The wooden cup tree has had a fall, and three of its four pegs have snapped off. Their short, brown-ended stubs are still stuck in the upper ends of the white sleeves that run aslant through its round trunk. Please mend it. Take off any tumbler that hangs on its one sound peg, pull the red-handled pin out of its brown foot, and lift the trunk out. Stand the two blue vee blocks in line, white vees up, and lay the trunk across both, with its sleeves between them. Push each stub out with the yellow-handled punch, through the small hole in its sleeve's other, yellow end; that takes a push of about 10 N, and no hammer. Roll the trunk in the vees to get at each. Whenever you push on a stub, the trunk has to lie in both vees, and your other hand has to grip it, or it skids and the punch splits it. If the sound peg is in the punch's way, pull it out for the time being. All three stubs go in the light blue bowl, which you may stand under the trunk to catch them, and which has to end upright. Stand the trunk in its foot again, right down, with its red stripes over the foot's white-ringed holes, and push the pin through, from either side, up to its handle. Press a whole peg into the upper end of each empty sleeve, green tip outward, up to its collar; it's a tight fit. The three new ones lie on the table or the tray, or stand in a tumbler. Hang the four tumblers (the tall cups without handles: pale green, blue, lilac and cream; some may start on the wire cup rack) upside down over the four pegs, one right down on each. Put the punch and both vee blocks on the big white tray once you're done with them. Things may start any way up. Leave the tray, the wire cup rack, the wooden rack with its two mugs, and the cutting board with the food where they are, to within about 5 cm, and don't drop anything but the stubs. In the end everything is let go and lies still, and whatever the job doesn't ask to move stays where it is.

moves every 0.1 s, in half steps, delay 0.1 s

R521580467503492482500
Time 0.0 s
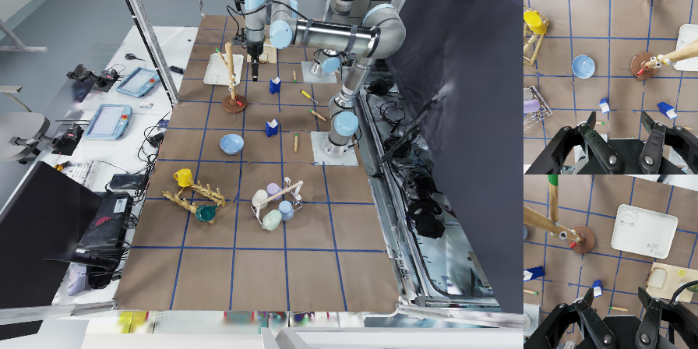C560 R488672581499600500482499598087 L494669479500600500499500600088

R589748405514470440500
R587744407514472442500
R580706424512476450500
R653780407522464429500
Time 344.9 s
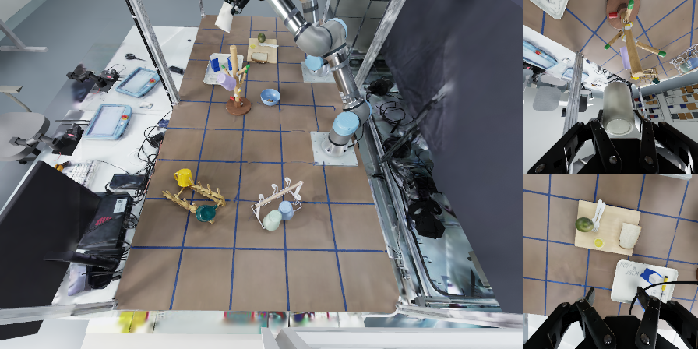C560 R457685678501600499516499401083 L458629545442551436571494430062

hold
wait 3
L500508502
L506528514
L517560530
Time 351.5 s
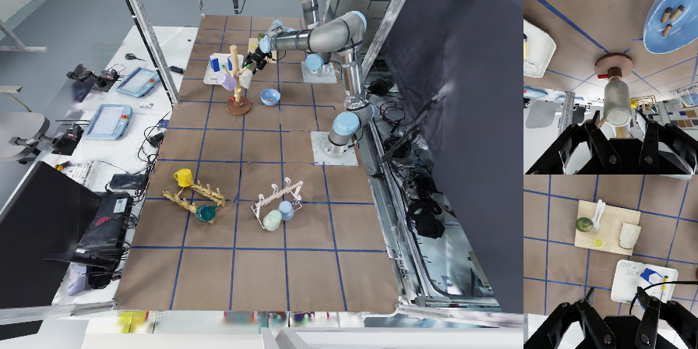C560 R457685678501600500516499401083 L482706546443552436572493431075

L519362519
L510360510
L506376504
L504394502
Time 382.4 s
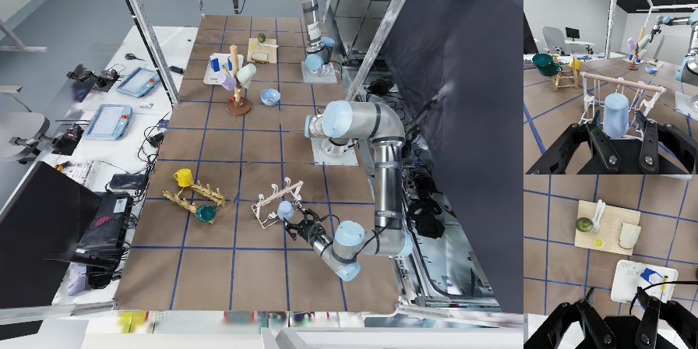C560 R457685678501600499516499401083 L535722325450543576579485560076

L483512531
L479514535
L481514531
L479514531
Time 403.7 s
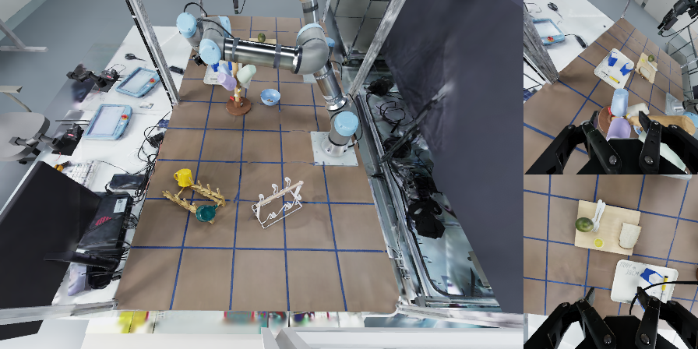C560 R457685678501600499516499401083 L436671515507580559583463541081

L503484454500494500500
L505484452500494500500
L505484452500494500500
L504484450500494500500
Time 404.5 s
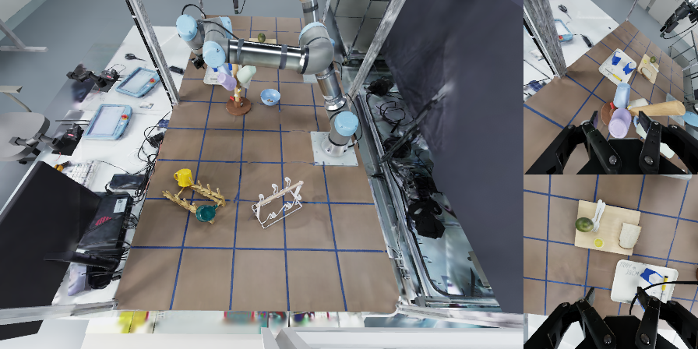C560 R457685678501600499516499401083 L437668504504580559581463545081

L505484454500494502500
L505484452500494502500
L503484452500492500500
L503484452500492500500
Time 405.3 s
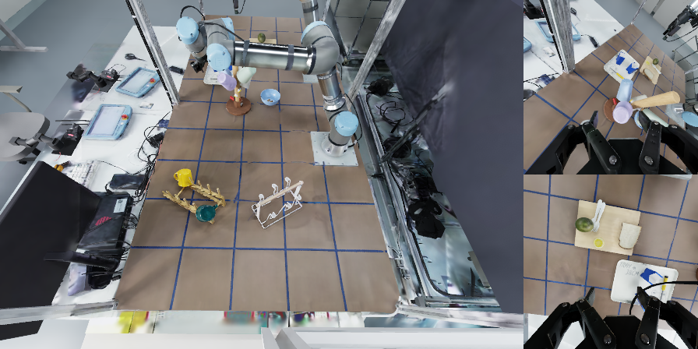C560 R457685678501600499516499401083 L437665493500580559578463550081

L505484454
L505484452500494500500
L505484452500494502500
L502484450500492502500
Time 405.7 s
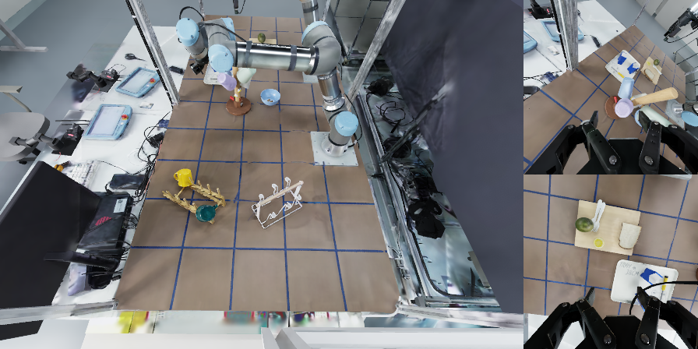C560 R457685678501600499516499401083 L438663487499580559577463552081

L504484450500492502500
L504484450500492500500
L503484454500494500500
L503484456500494500500
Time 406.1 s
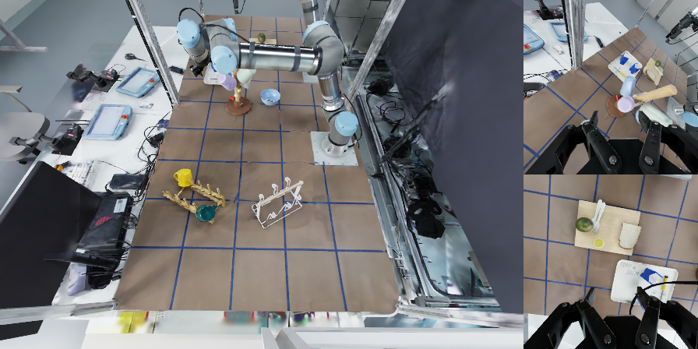C560 R457685678501600499516499401083 L438661481497580559575463554081

L503484456
L503484458500494502500
L503484460
L503486462500494502500
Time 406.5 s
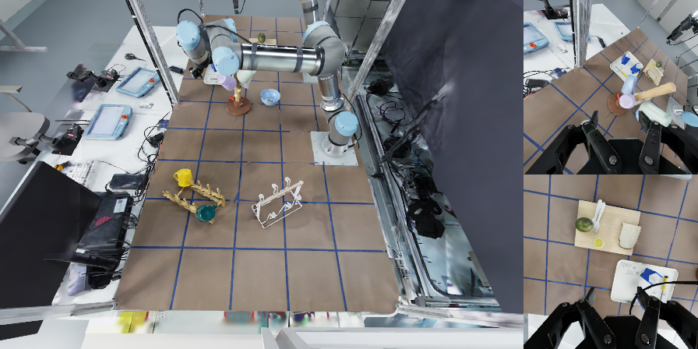C560 R457685678501600499516499401083 L438660476496580559574463556081

L505488466
L503490468
L503490472500496500500
L503490474
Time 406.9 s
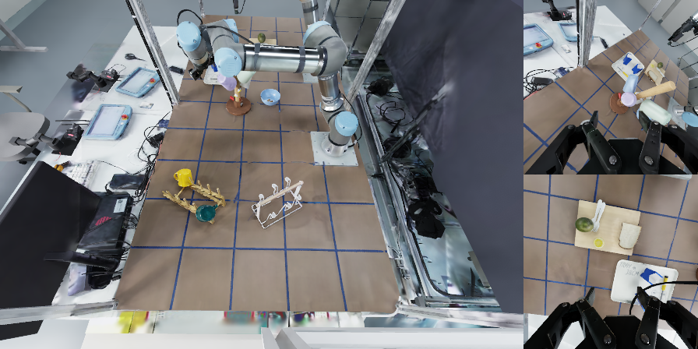C560 R457685678501600499516499401083 L438659473494580559573463557081

L503490478
L501490482
L501490482500498500500
L502490484
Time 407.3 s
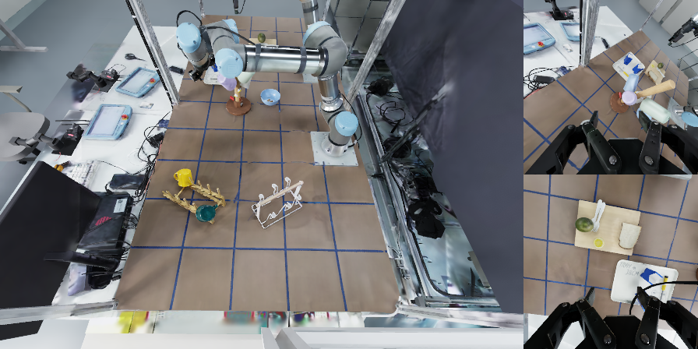C560 R457685678501600499516499401083 L439658470494580559572463558081

L502492484500496500500
L502492486
L502494486
L502494488
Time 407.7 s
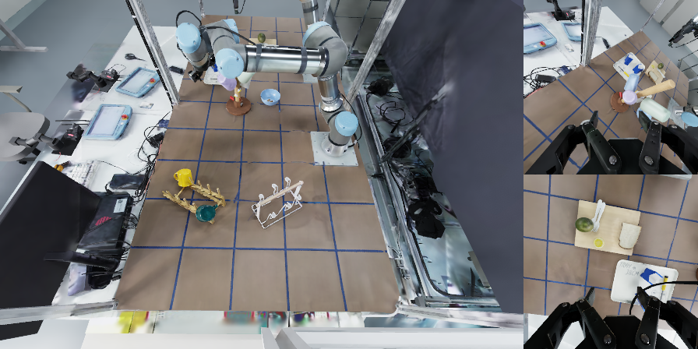C560 R457685678501600499516499401083 L439658468494580559572462559081

L502494488
L502494490
L502494490
L502494490
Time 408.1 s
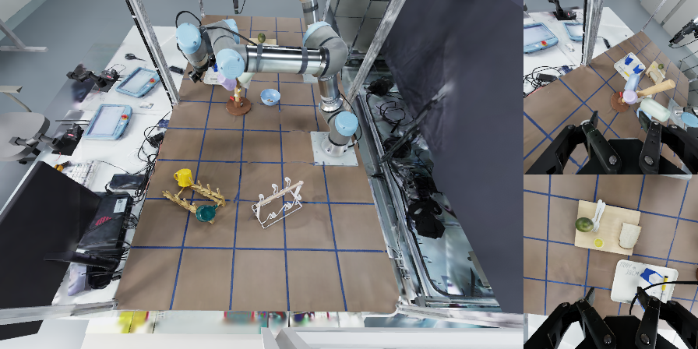C560 R457685678501600499516499401083 L439657467493580559571462559081

L502494490
L502494490500498502500
L502494490
L502494490
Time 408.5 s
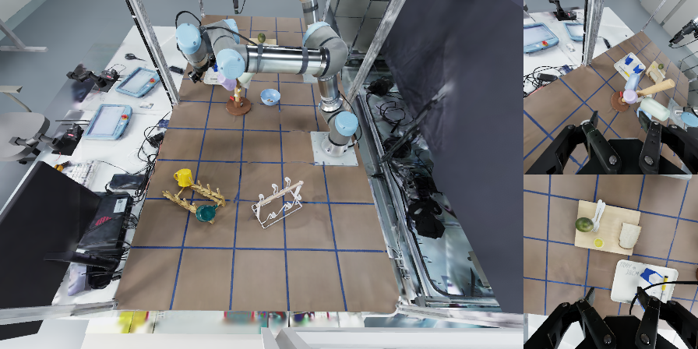C560 R457685678501600499516499401083 L439657466493580559571462559081

L502494490
L502496490
L502496492
L502496494
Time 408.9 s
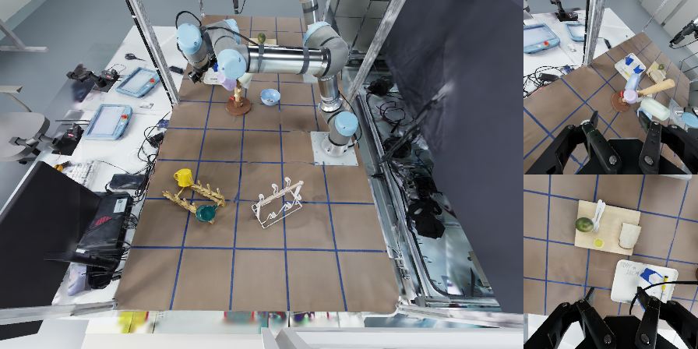C560 R457685678501600499516499401083 L439657465492580559571463560081

L502496496
L502496498
hold
hold
hold
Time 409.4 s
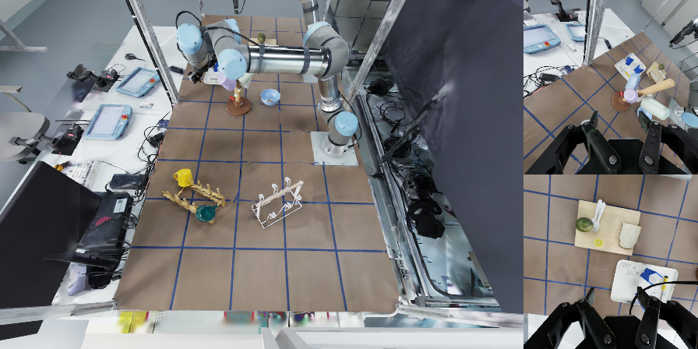C560 R457685678501600499516499401083 L439656464492580559571463560081

hold
hold
hold
hold
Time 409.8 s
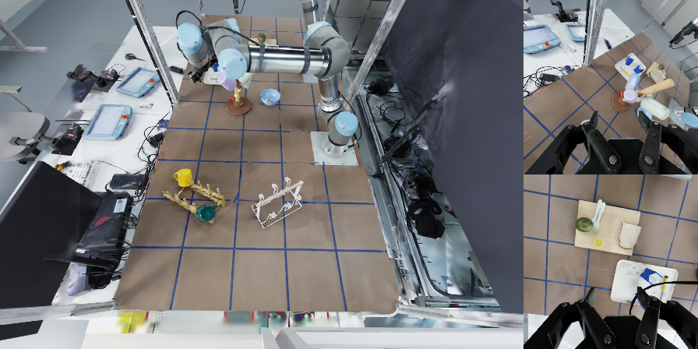C560 R457685678501600499516499401083 L439656464492580559571463560081

hold
hold
hold
hold
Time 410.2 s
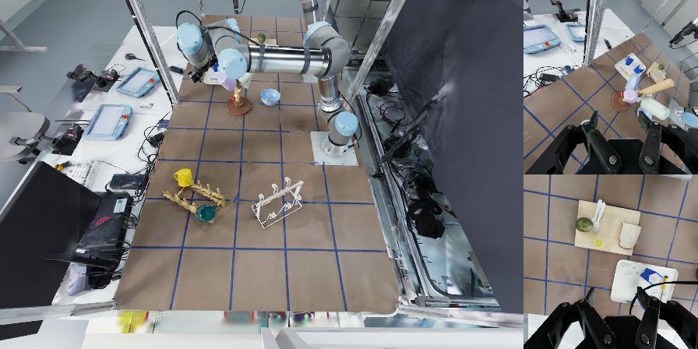C560 R457685678501600499516499401083 L439656464492580559571463560081

hold
hold
hold
hold
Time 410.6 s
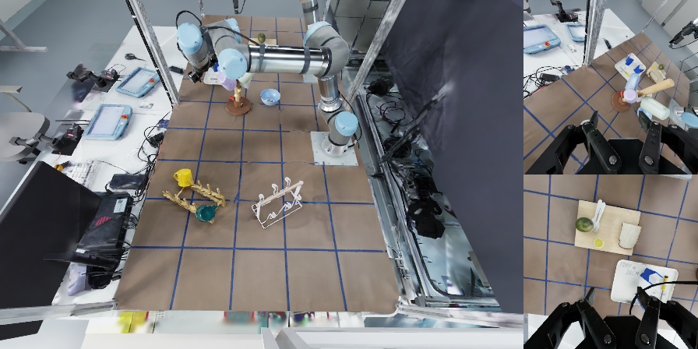C560 R457685678501600499516499401083 L439656464492580559571463560081

done
